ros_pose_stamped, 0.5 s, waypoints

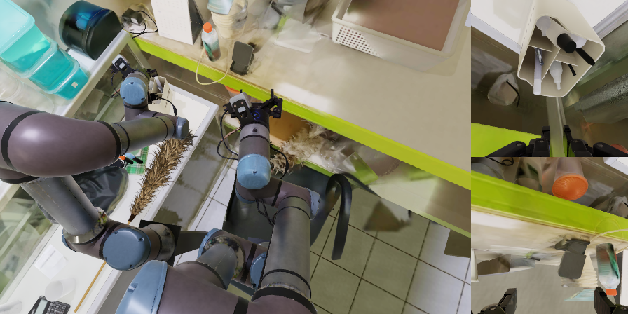R 509 -102 439, 93 9 -34, -10 99 0, 87. L 659 392 267, 68 39 -62, -42 90 11, 17. Camera 106 -146 1077, 28 11 -95, 15 -99 -7
right_pose: {position: {x: 0.5087, y: -0.1020, z: 0.4387}, orientation: {x: -0.042, y: 0.819, z: 0.028, w: 0.572}}
right_gripper: {position: 0.0870}
left_pose: {position: {x: 0.6586, y: 0.3920, z: 0.2674}, orientation: {x: -0.173, y: 0.884, z: 0.143, w: 0.410}}
left_gripper: {position: 0.0174}

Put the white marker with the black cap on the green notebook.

right_pose: {position: {x: 0.5087, y: -0.1020, z: 0.4388}, orientation: {x: -0.043, y: 0.819, z: 0.027, w: 0.571}}
right_gripper: {position: 0.0876}
left_pose: {position: {x: 0.5800, y: 0.4050, z: 0.2257}, orientation: {x: 0.130, y: 0.958, z: -0.036, w: 0.253}}
left_gripper: {position: 0.0178}
